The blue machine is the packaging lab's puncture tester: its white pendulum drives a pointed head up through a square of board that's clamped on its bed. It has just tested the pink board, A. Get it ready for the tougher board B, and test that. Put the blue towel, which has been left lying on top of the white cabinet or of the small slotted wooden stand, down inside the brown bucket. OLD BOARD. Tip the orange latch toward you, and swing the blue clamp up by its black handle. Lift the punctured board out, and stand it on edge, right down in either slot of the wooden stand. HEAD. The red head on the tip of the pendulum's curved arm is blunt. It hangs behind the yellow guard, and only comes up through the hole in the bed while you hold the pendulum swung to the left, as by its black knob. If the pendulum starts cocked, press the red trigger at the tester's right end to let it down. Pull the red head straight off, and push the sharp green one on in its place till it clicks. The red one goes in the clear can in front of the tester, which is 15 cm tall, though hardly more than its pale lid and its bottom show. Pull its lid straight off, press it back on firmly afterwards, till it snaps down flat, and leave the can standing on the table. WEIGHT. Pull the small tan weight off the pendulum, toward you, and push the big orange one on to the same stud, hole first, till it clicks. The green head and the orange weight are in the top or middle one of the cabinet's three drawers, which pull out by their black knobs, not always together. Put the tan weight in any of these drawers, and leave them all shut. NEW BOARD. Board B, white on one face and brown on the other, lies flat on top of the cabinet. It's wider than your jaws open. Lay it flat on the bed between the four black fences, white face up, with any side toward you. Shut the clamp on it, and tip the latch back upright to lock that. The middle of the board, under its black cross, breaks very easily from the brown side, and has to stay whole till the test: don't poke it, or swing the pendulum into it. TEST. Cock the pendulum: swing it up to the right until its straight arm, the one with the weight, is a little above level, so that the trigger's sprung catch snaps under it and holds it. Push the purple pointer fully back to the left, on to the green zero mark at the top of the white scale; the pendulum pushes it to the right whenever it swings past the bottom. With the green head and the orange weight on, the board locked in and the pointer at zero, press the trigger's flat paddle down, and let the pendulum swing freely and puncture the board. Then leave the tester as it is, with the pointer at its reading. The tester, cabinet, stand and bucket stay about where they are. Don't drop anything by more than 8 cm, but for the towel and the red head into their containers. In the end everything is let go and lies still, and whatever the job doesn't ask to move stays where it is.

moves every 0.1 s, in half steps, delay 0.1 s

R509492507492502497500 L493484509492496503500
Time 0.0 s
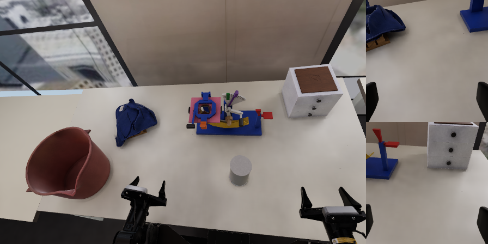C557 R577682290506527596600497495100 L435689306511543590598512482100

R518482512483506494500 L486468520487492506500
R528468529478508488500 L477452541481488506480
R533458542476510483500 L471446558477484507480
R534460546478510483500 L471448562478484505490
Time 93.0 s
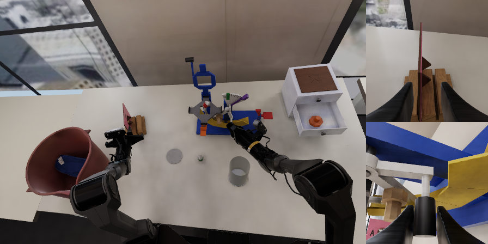C557 R516698364451525583540591496019 L402688367482534592598505517031

L581492486485514522500
L585494488484518520500
L585496490484520518500
L586498494484520518500
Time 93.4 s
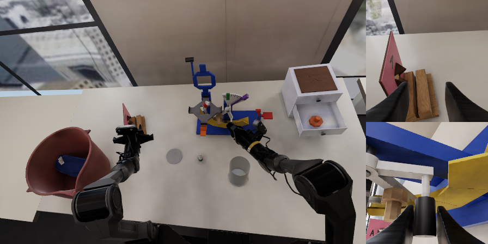C557 R516698364451525583540591496019 L413686366486536592598516509037

L558498495487514512500
L556490499489516509500
L567486502491520507500
L583482504489524509500
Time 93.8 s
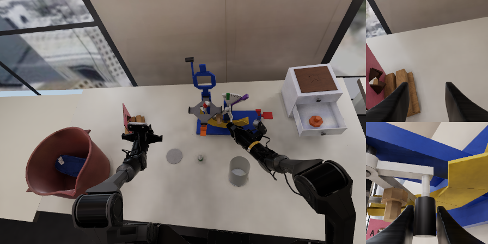C557 R516698364451525583540591496019 L426685366494543590597524495037

L561488501491518507500
L561486501491518507500
L571484502491522505500
L585478504491528507500
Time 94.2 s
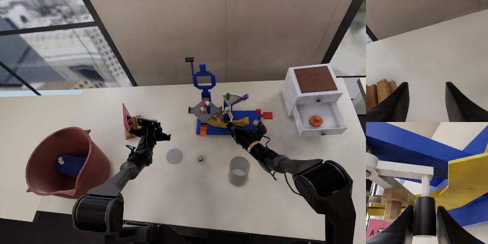C557 R516698364451525583540591496019 L437684367503547588594528482037

L589474503489530507500
L589474503489530507500
L585474502489530507500
L585474502489530507500
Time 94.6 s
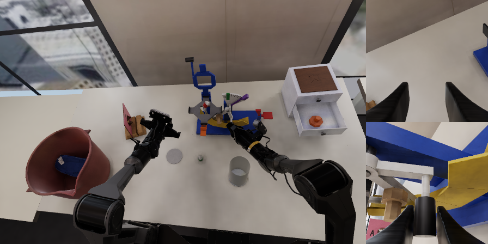C557 R516698364451525583540591496019 L452679369515551585589531466037

L587476502489532509500
L583482500489530509500
L583486500489532511500
L583486500492534513500
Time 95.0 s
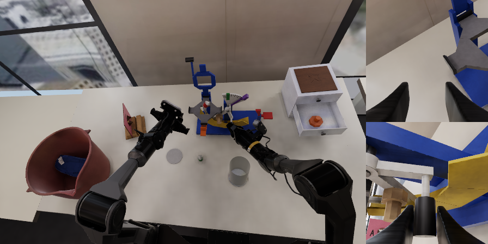C557 R516698364451525583540591496019 L465673371527554580581533451037

L576488499491532511500
L570490498493530509500
L564494494495526505500
L555498491495522505500
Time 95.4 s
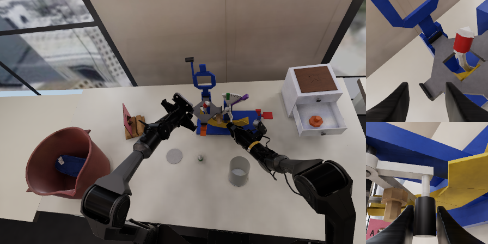C557 R516698364451525583540591496019 L477670372536558573569536437037

L547498492495518505500
L537500491494514503500
L531502492496514502500
L527504491496512502500
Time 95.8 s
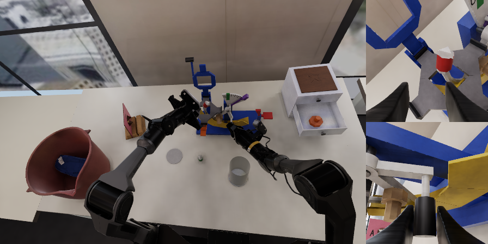C557 R516698364451525583540591496019 L483668372542559569563537431037

L525502491496512502500
L525502491496510500500
L525502491496510500500
L525502491496510500500
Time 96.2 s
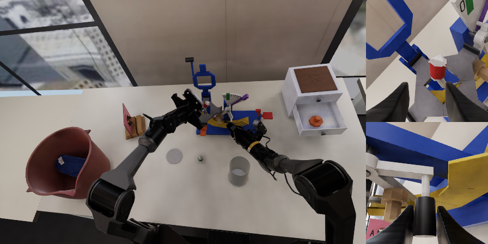C557 R516698364451525583540591496019 L486668372544559568559538429037

L519504492496508500500
L513506490496504500500
L509506491
L507506493
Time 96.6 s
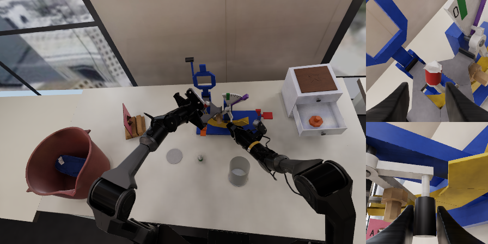C557 R516698364451525583540591496019 L488667372546559567557538427037

L505506493
L505506493
L505506493
L503504496
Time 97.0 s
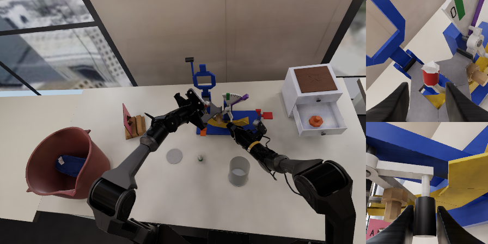C557 R516698364451525583540591496019 L489668371546559566556538427037

L502502498
hold
hold
hold
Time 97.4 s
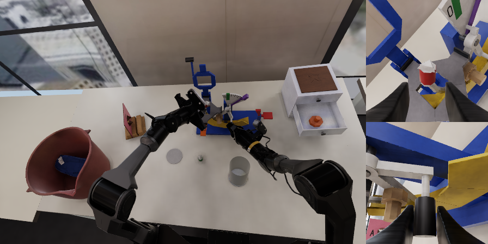C557 R516698364451525583540591496019 L489668371546560565556537426037

hold
L507510511
L517520524
L520526530
L520524532
L515514526
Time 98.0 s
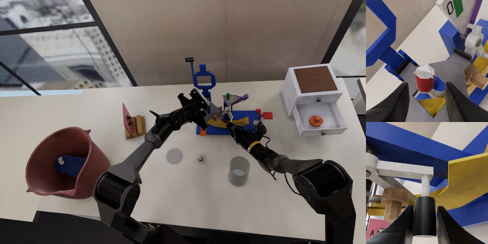C557 R516698364451525583540591496019 L492672374546562564556536425037

L513508523
L510502517
L508500513
L505498511
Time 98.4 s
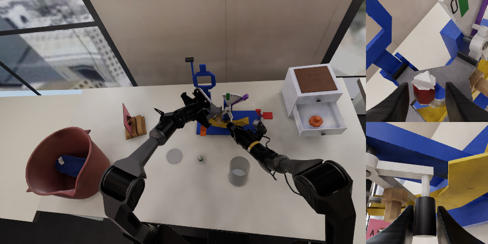C557 R516698364451525583540591496019 L494675376546562564556536425037

L503498510
L503496508
L501494506
L501494506
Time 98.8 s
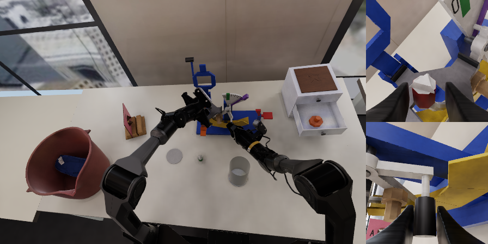C557 R516698364451525583540591496019 L494676377546562564556536425037

L501492506
L501494506
L500494504
L500496502502500498462
